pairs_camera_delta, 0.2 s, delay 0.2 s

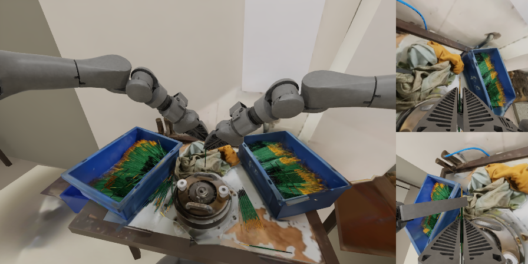R 35 58 641, -55 43 72, 82 44 37, 3. L 34 23 675, 58 48 66, 82 -36 -45, 9. Base. Camera 636, 2 -85 -53

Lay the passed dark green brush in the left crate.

R: grip=-3 | L: position x=+0 y=+0 z=+0 rotation rx=+0.0 ry=+0.1 rz=+0.0 grip=-9 | base forward=+0 left=+0 turn_left=+0.0
